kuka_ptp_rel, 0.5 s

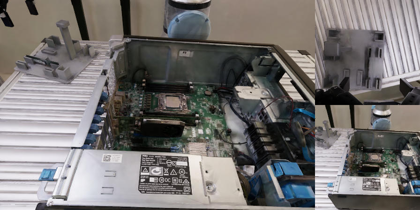R joints 0 -87 112 -115 -89 16, 133 -476 170, 0 1 -100, 96 -28 0, 88. Camera 680 -119 392, -69 6 -72, 4 100 5

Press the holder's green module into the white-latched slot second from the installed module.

PTP_REL {A1 0.09, A2 0.23, A3 0.00, A4 -0.05, A5 0.06, A6 -0.12}
